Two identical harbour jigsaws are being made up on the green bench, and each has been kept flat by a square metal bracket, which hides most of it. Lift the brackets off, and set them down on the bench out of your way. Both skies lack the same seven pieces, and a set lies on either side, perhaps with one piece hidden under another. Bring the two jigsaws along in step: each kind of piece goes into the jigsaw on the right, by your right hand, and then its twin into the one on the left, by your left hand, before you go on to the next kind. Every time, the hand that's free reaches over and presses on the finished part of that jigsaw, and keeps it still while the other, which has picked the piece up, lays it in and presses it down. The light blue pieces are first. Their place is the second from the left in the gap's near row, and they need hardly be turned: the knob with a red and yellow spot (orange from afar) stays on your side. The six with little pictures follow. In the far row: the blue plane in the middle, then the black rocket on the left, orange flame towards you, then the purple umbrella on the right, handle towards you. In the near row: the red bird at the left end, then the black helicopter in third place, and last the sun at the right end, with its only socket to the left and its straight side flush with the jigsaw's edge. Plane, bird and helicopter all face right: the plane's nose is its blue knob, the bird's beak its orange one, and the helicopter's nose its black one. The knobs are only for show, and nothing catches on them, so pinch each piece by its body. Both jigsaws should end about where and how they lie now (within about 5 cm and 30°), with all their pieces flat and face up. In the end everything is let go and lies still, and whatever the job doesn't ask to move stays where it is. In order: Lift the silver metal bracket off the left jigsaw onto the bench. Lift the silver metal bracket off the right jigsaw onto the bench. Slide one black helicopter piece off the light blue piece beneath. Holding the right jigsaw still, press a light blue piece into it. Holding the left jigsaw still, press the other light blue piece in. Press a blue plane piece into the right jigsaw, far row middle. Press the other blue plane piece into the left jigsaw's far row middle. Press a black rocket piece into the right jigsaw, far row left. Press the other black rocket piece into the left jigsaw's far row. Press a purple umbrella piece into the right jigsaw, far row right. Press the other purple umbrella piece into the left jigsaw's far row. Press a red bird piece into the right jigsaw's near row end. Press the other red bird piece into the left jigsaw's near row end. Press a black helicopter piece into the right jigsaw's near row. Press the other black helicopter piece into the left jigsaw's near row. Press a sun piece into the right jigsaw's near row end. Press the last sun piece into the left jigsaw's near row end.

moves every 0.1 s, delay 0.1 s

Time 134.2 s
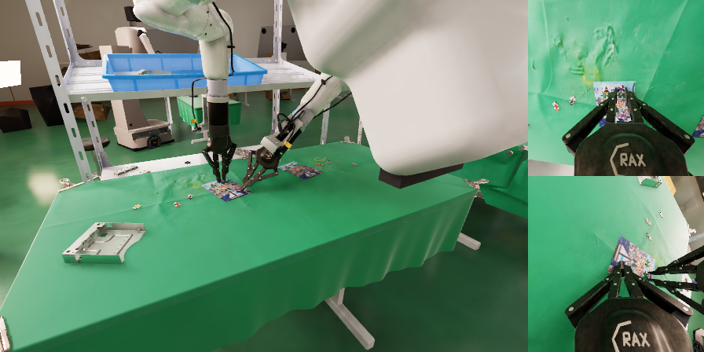C524 R483597435436571470424450542000e600508458 L467599452499600504576499565017e450478404

L502499502
L502499502
L502499502
L501499502
L501499502
L501499501
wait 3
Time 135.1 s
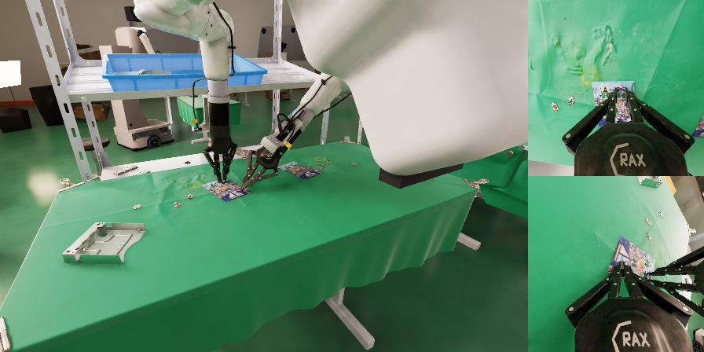C524 R483597435436571470424450542000e600508458 L467599452499600504577498564017e450478404

hold
L500500501500500500514
L500500501500500500507
hold
L501501500
